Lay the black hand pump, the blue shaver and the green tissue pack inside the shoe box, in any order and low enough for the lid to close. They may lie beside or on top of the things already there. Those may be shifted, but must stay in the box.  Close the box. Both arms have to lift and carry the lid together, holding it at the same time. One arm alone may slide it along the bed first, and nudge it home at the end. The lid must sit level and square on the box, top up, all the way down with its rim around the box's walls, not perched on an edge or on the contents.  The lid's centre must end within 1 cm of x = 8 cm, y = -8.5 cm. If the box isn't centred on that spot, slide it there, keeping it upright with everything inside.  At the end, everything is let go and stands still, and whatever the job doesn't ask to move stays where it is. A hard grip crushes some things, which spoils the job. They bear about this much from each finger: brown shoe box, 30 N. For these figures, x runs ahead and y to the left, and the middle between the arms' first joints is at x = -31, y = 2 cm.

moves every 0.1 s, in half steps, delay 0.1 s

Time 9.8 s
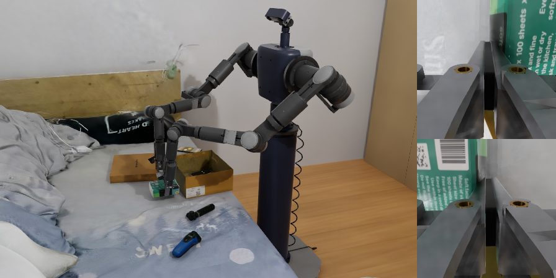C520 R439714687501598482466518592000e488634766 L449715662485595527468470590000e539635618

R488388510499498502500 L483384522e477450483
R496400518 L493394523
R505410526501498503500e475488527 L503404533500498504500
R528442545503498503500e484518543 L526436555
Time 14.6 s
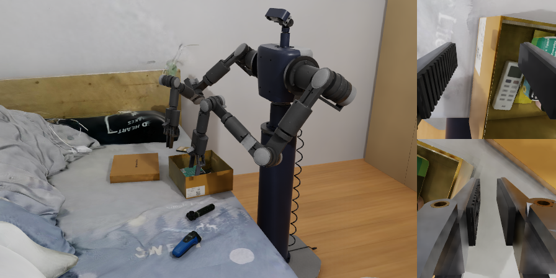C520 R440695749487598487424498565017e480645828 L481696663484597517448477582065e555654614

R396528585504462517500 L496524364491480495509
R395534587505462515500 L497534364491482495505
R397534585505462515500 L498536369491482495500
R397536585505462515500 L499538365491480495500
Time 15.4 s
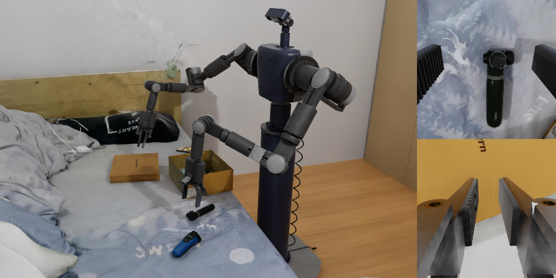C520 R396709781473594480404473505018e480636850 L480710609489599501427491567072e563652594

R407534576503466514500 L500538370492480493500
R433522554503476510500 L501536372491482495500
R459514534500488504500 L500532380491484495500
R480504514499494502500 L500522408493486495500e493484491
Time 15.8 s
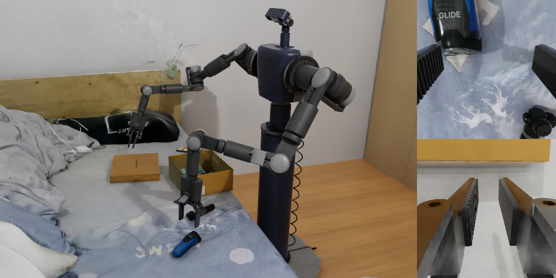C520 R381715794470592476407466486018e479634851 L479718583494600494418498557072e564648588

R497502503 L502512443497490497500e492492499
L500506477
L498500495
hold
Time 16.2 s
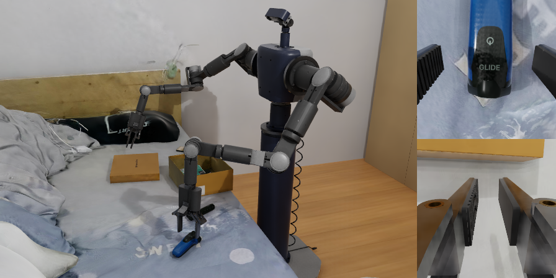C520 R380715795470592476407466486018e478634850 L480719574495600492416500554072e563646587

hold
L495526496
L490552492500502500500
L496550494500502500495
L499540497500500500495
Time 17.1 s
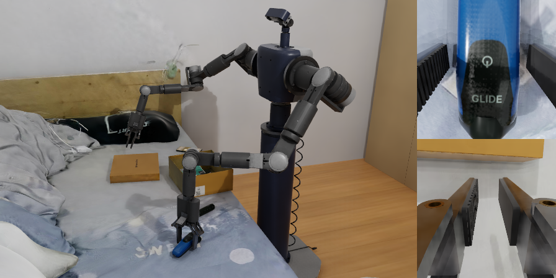C520 R380715795470592476407466486018e478634850 L478730573495600493416500554058e563647588

L500500500500500500490
L500500500500500500490
L500500500500500500490
L500500500500500500490
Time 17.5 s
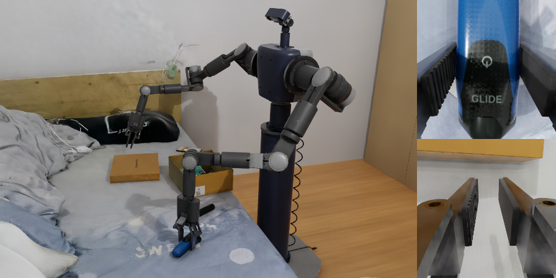C520 R380715795470592476407466486018e478634850 L478730573495600493416500554047e563647588

L500500500500500500495
L500460504500502500495
L502420507500502500495
L495416530499504502505
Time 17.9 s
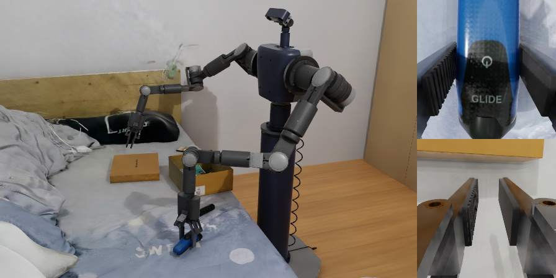C520 R380715795470592476407466486018e478634850 L479723575496600493417501555047e562647588

L500428551499508502500
L503444584499512502500
L503458610499516502500
L505464624502518501500e487528557
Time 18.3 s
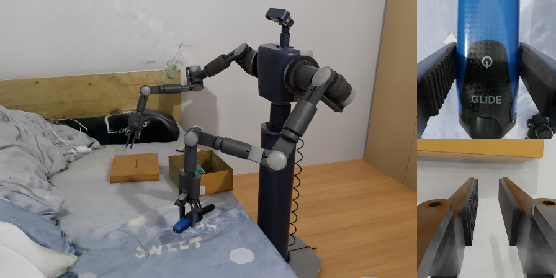C520 R380715795470592476407466486018e478634850 L479710590494600492421500561047e561647592

L507464624502518501500e482526564
L505466628502518501500
L506466626502518501500
L506464626502518501500
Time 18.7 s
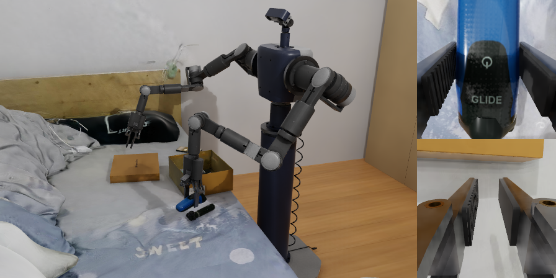C520 R380715795470592476407466486018e478634850 L481702615494600494429500571047e557651603

L506464626499518502500
L506464626499518502500
L508464627502518501500
L508472627502518501500
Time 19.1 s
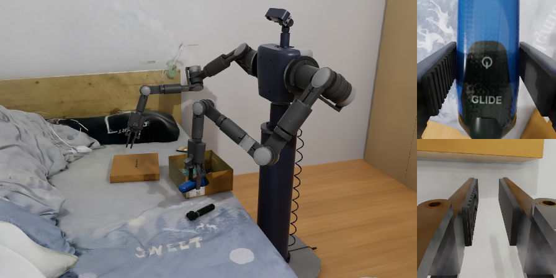C520 R380715795470592476407466486018e478634850 L483695640493600494439501579047e552651616

L506480626502518501500
L509492629500518500500
L509500629500516500500e477484555
L511504630500516500500e478480554
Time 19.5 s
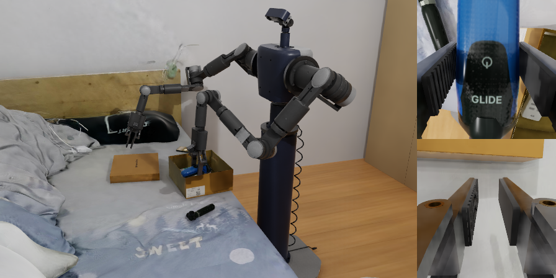C520 R380715795470592476407466486018e478634850 L486693667493600495448500586047e547649630

L509504625499518502500
L509504619502518501500
L510504610500516500500
L506502575500510500500
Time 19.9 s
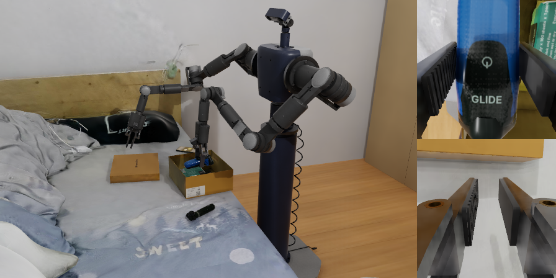C520 R380715795470592476407466486018e478634850 L488695692493600497459500591047e544645640

L497496537497506501500
L498498516
hold
hold
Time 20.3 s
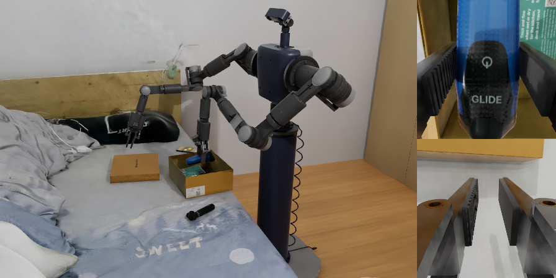C520 R380715795470592476407466486018e478634850 L488694698492600497462500592047e540640641

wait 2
L500542500
L498582499
L501600496
L502600494e546556519
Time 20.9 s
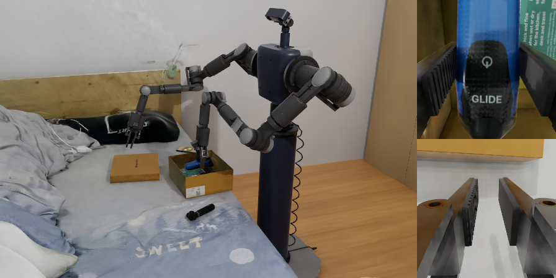C520 R380715795470592476407466486018e478634850 L486707698491600497461499592047e543644641

L502588494e548556526
L511580506
L506554502
L505534498e522522515
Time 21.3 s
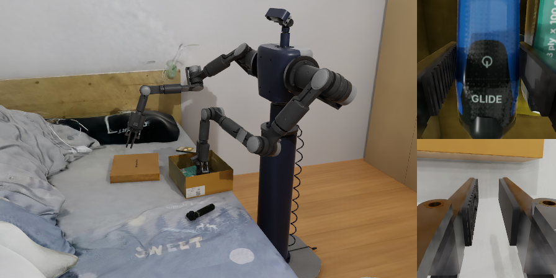C520 R380715795470592476407466486018e478634850 L487723697492600496461500592047e550652644

L503516499500502500514e518518513
L507508505503500499509
L503504503500500500507
hold
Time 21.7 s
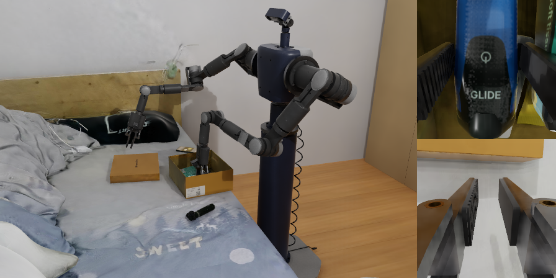C520 R380715795470592476407466486018e478634850 L487725696491600496461500592055e552654645

hold
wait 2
L500454500
L500408500
L491386501
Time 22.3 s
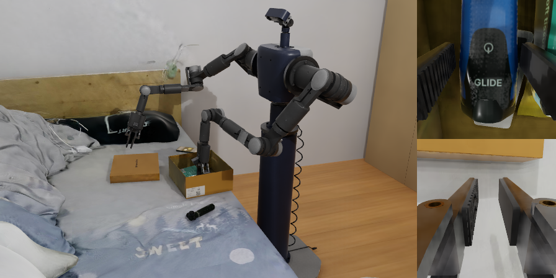C520 R380715795470592476407466486018e478634850 L488717696492600496461501592055e549651644

L492386499
L494406476501498503500
L495426456499494502500
L499460423499488502500
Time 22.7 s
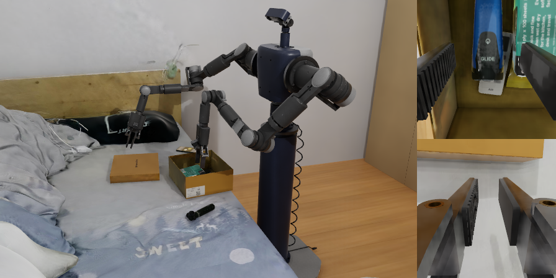C520 R380715795470592476407466486018e478634850 L487697693491600496460500592055e544645638

L503484396499484504500
L506500376499480504500e532536433
L506506376499480504500e537536435
L511528386499482502500
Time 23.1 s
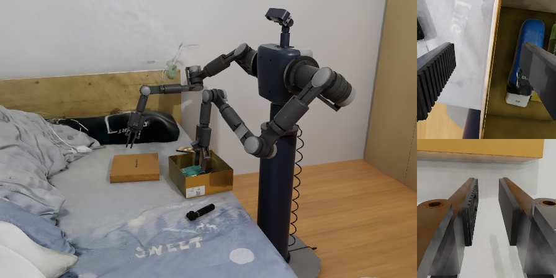C520 R380715795470592476407466486018e478634850 L488695670490599494448499585055e548649626

L507544390497482501500
L508566394497480501500
L509578403497480501500e561544457
L514582407498482499500e561544467
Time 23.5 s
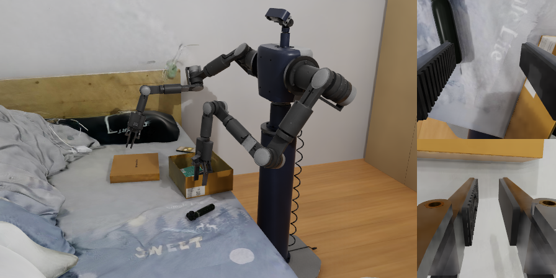C520 R380715795470592476407466486018e478634850 L488706648488599491437500577055e557656614

L514580418498482499500
L511558438498486499500
L508534460498492499500
L503516480
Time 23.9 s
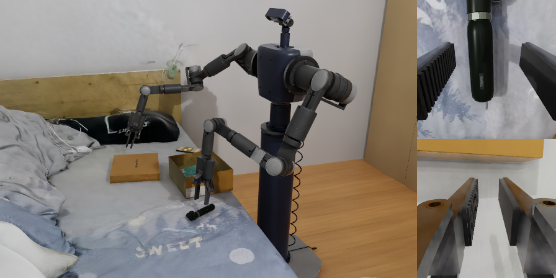C520 R380715795470592476407466486018e478634850 L490718635489599489430500571055e566661609

L502506494e507506505
Le504506508
hold
hold
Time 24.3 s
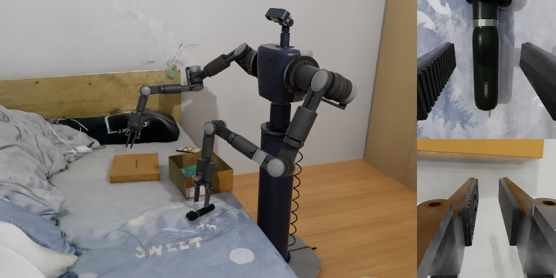C520 R380715795470592476407466486018e478634850 L490719634489599489429500571055e567662609

hold
L501526498
L503550499
L507552498501500498495
L505544498501500498495
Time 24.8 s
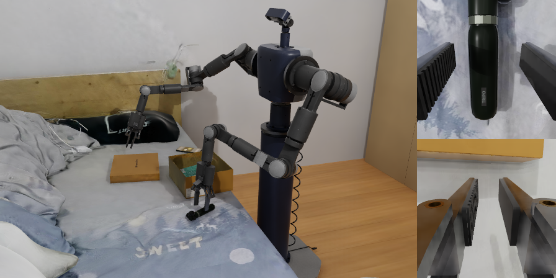C520 R380715795470592476407466486018e478634850 L490726635489599490429499571055e569664609

L503524499500500500490e512512513
L503510499500500500490e510510514
L502504505500500500490
L501500503500500500490
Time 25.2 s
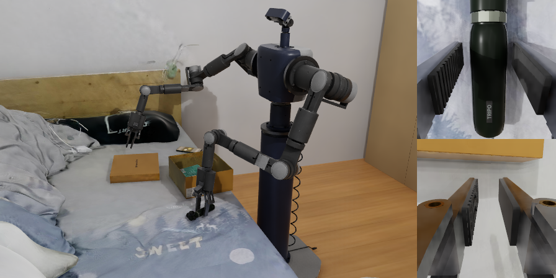C520 R380715795470592476407466486018e478634850 L490729634489599489429500571040e571665610

L500500500500500500490
L500500500500500500490
L500500500500500500490
L500500500500500500495
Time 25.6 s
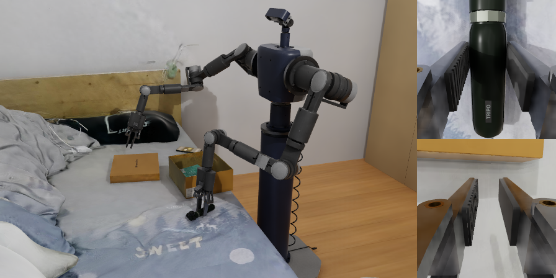C520 R380715795470592476407466486018e478634850 L490729634489599489429500571031e571665610

L499460502500502500495
L500418504500504500495
L495404519501516503505
L494406534501528503500
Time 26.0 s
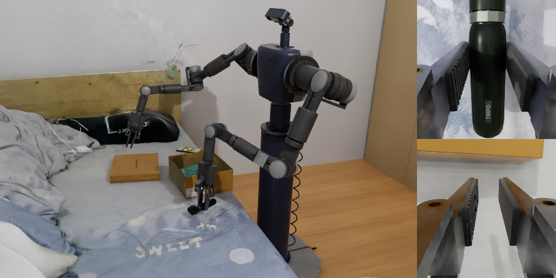C520 R380715795470592476407466486018e478634850 L492717635489599489433501574031e567663611

L498406551501544503500
L498408563501554503500e465478514
L499418572502558505500e466480522
L499428583504558506500
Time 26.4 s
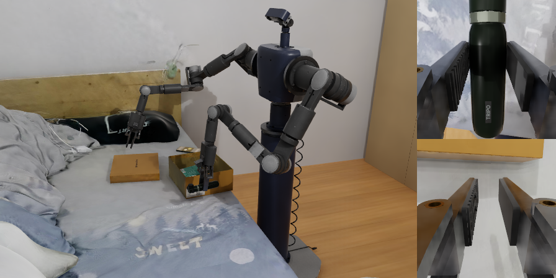C520 R380715795470592476407466486018e478634850 L492699648485599496466499594031e560658612

L503454589502558505500
L504470598502558507500
L506488603502558507500e485498539
L507500607502558505500e491502548
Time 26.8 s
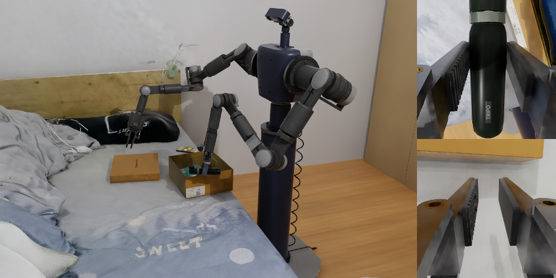C520 R380715795470592476407466486018e478634850 L493692668481598505511497599031e555655617

L510504615502558505500
L509502612502560507500
L510502610502560505500
L508502610502558505500e488496560
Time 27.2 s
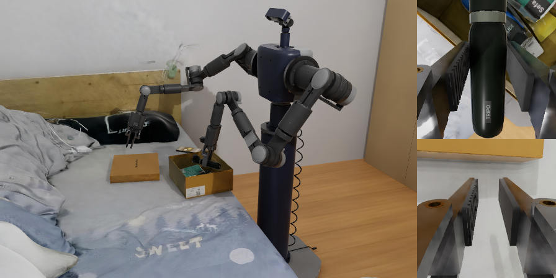C520 R380715795470592476407466486018e478634850 L495693692482597516553496585031e552654625

L507502612502558507500e491498569
L511502619503558503500
L509502602501552503500
L504498591500548504500
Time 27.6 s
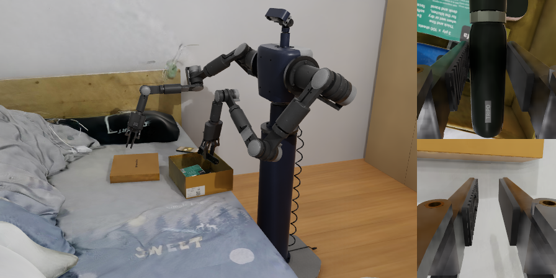C520 R380715795470592476407466486018e478634850 L497694715487596524584498554030e549652636

L505498562500532504500e496492550
L502498539501518503500e505502543
L506500524501508498500
L500500506
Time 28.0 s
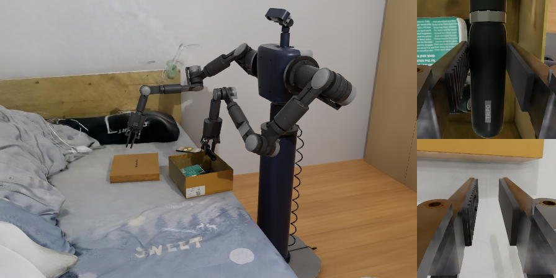C520 R380715794470592476407466486018e478634850 L498695724490596526592499539031e547650642

hold
hold
hold
L502538501
L502578501
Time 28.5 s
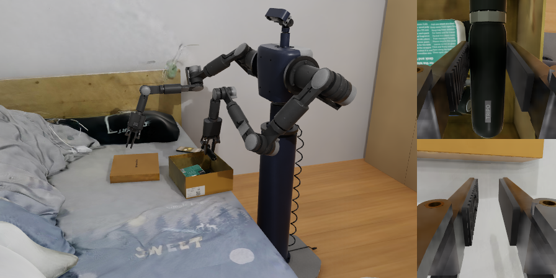C520 R380715794470592476407466486018e478634850 L497696726489596527592500538031e549651643

L507594498
L511596498e551550511
L511582500e548544514
L510568502
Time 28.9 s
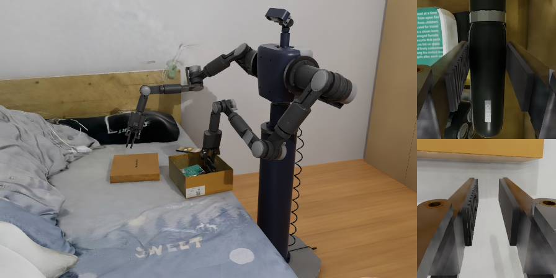C520 R380715794470592476407466486018e478634850 L498715725490596526592499538030e556658644

L507546503
L505530498e526520516
L501516498500500500514e526518521
L507508505503500499514
